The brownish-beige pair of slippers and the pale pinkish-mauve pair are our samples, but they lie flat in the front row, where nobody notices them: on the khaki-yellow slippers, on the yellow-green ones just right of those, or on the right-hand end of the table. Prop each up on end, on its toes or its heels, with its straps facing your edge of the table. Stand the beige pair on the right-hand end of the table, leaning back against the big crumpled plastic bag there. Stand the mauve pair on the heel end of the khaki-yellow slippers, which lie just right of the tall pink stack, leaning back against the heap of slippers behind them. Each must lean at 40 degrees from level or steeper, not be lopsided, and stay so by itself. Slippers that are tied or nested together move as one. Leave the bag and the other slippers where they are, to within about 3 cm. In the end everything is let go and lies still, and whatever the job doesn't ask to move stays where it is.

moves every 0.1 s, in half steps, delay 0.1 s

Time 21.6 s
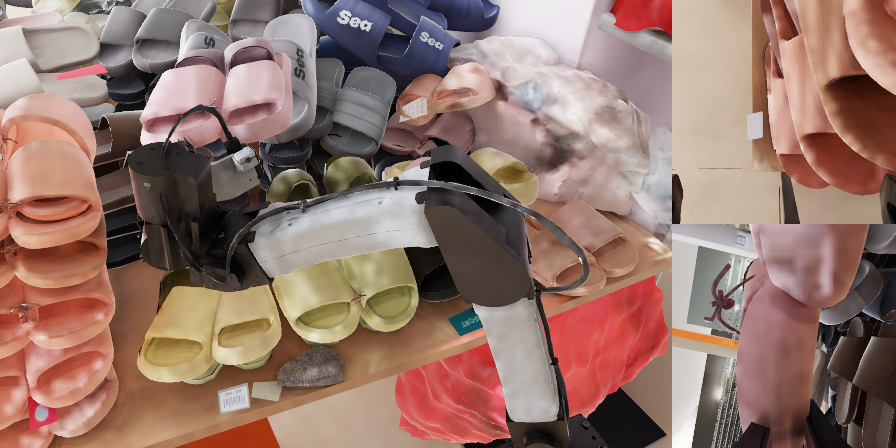C540 R452596407485497599522597506015 L385606346486589543593497537099

R419452534508468520490
R422456522508468520490
R433468500508468520490
R443472482508468520490
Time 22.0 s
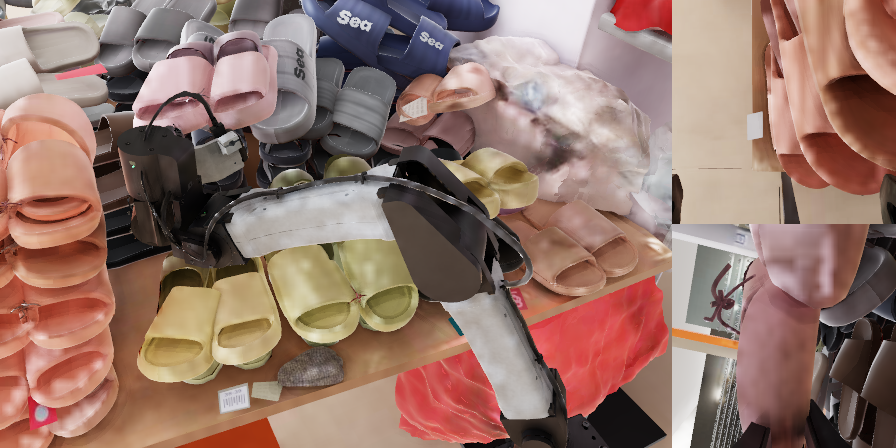C540 R446598418485497599522597506015 L385606346486589543593497537099

R450480475506470518490
R450484475505470515490
R452490476505470513490
R450494475506470511490
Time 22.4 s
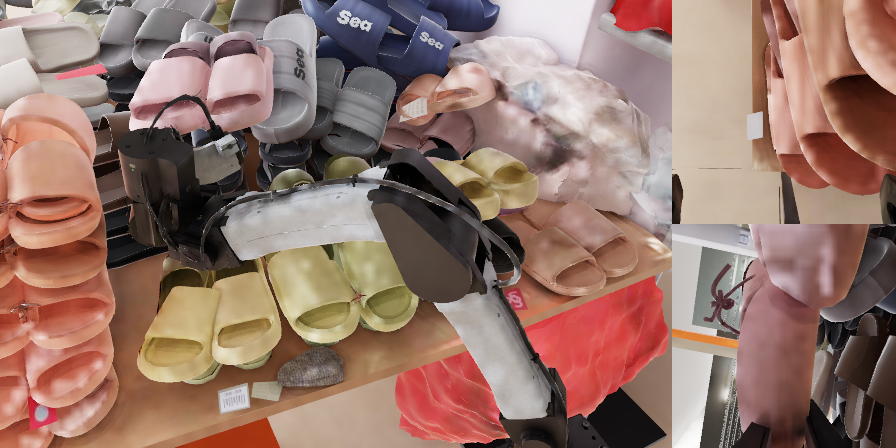C540 R445599419485496599519598507015 L385606346486589543593497537099

R452500476504470509490
R452504474505470507490
R452508476505470505490
R452510476503470505490
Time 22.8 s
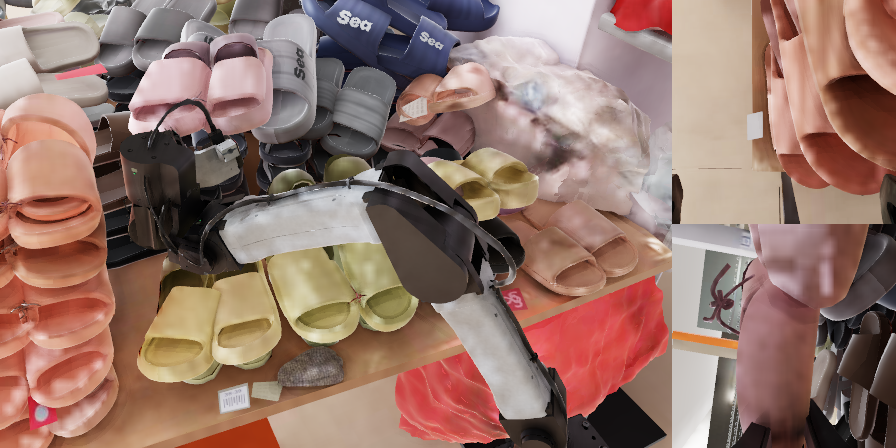C540 R445600419485494599516598508015 L385606346486589543593497537099

R452506476504470503490
R452504474504470503490
R452504474504470503490
R452502474504470503490
R452502474504470503490
